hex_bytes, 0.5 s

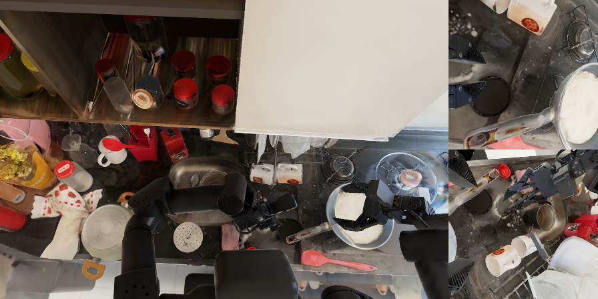R 372 923 238, -58 77 27, 42 0 91, 103. L 213 1072 230, 50 85 17, 33 0 -94, 27. Camera 1197, 1 90 43, 100 -1 0

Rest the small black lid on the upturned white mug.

8008008008008008000008478209707F380C81DBA4
